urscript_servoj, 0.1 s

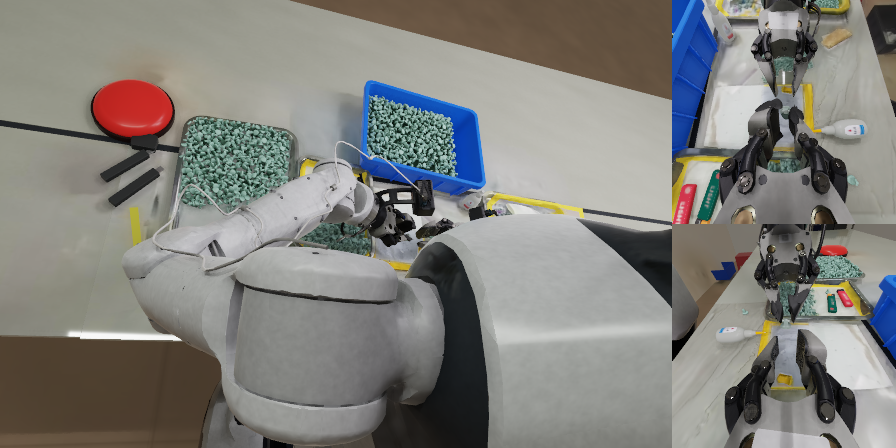R joints -62 -42 36 -72 -91 -52 -49, 317 -113 64, 0 99 -16, 100 0 0, 24. L joints 58 -64 -32 -90 64 -40 -21, 317 -70 74, -1 -84 -54, -100 1 0, 9. Camera -63 317 802, 45 -27 -85, -2 -96 29
servoj([-1.0905, -0.7399, 0.6251, -1.2595, -1.5918, -0.9055, -0.8600]) # right
rq_move(205) # right
servoj([1.0062, -1.1171, -0.5634, -1.5763, 1.1097, -0.7022, -0.3602]) # left
rq_move(236) # left

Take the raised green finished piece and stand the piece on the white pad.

servoj([-1.0908, -0.7451, 0.6255, -1.2618, -1.5891, -0.9043, -0.8592]) # right
rq_move(207) # right
servoj([1.0081, -1.1146, -0.5632, -1.5777, 1.1088, -0.7000, -0.3604]) # left
rq_move(244) # left
